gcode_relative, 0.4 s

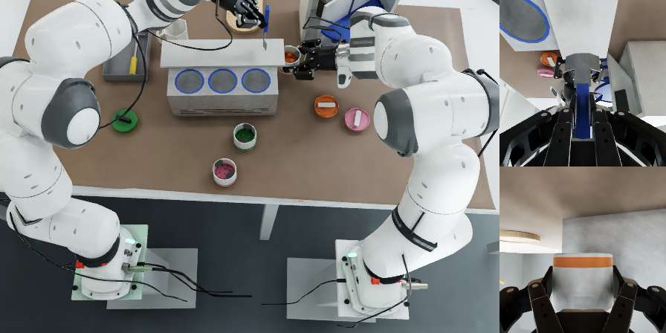R 588 -114 87, 20 89 -41, -98 22 0, 71. L 580 -26 262, 2 -71 -71, 100 3 0, 18. Camera -187 -27 1094, 37 1 -93, 6 -100 1

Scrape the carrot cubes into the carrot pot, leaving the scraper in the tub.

T1 G91 G1 X-0.2 Y-7.3 Z-0.6 A0.0 B0.0 C0.0 S30.2
T2 G91 G1 X1.1 Y18.5 Z1.9 A2.0 B-3.1 C-2.4 S0.3
